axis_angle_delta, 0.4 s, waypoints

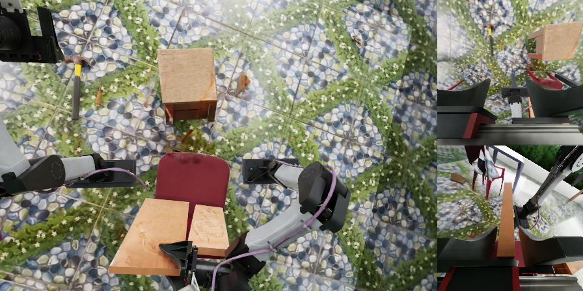R -223 84 233, 16 98 -8, 93 -12 36, 52. L 269 353 324, 47 1 -88, 0 -100 -1, 87. Camera 3 23 865, 11 -14 -98, -1 -99 14

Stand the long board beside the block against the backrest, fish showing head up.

right position: -1.1 -8.3 1.3; rotation: 0.50 0.86 0.09 2.3; gripper: 5.3
left position: 0.0 0.0 0.0; rotation: 0.27 -0.90 -0.33 0.1
